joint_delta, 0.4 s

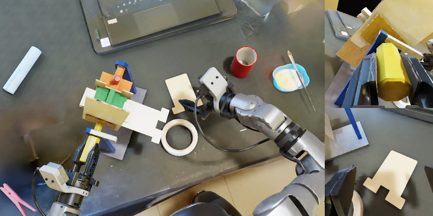R joints -17 -55 12 -6 59 31 7, 344 -192 92, 76 38 -53, 39 -92 -11, 79. L joints -12 33 11 -20 -61 42 -24, 316 94 177, 69 -73 -1, -62 -59 51, 26. Camera 96 35 979, 26 -15 -95, -49 -87 0

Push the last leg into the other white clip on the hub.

R477534516579464461519501 L509509480489571446470474
